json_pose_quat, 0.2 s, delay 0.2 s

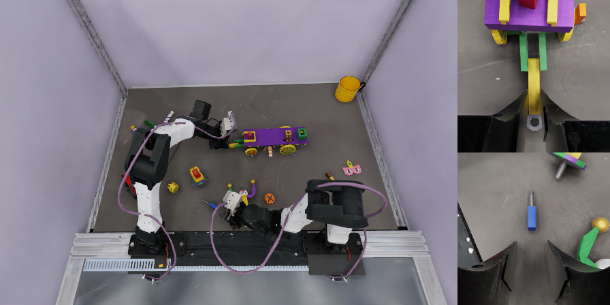R 114 66 31, 46 81 -37, 87 -49 2, 38. L 394 55 35, 7 -77 -63, -100 -9 1, 14. Camera -162 12 954, 49 4 -87, 0 -100 -4
{"right": {"position": [0.114, 0.066, 0.031], "rotation": [0.277, -0.711, -0.421, -0.490], "gripper": 0.038}, "left": {"position": [0.394, 0.055, 0.035], "rotation": [0.291, 0.669, -0.608, 0.314], "gripper": 0.014}}

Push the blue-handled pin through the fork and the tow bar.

{"right": {"position": [0.114, 0.066, 0.034], "rotation": [0.279, -0.711, -0.416, -0.494]}, "left": {"gripper": 0.000}}
